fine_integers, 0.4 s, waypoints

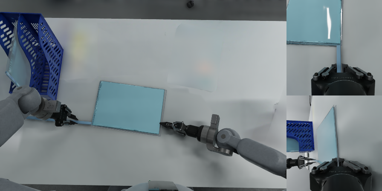R 350 -28 10, 28 88 -39, -12 -37 -92, 5. L 346 350 21, -4 -42 -91, -100 6 1, 15. Camera 94 48 1249, 30 1 -96, 3 -100 0
34968,-2755,952,-19522,3076,-2018,540,34594,34965,2058,19100,-20313,4035,1504

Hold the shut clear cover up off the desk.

34954,-2636,961,-19529,3078,-2014,0,31967,35685,2323,19070,-20187,3841,0
